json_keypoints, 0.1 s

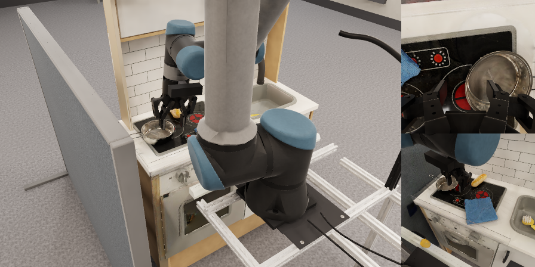R 377 76 107, 2 13 -99, 13 98 13, 53. Camera -386 464 692, 68 -44 -59, -54 -84 0
{"arm": {"points": [375.3, 60.5, 226.1, 372.6, 39.6, 102.4, 382.0, 111.4, 111.7]}}

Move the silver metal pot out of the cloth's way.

{"arm": {"points": [374.4, 60.7, 223.0, 371.0, 40.0, 99.3, 380.4, 111.6, 108.5]}}
